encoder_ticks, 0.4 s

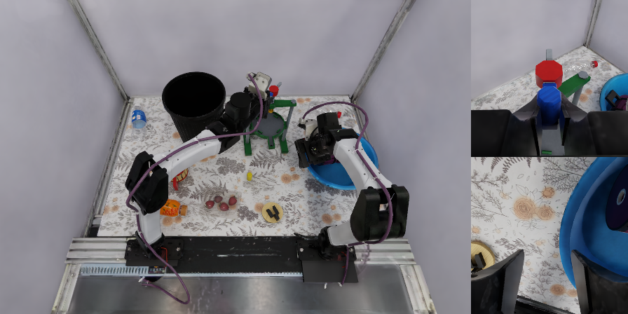R joints 5 83 64 -49 -11 -13, 295 -253 133, 36 22 -91, 36 -93 -8, 57. L joints -46 108 92 15 -11 -1, 438 -95 330, 82 -57 -2, -57 -82 2, 16. Camera -177 8 961, 51 1 -86, 1 -100 -1
2107,2987,2773,1494,1924,1906,57,1527,3278,3089,2218,1927,2031,16

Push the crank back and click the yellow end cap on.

2204,2879,2608,1744,1916,1967,53,1558,3280,3092,2215,2022,2037,0
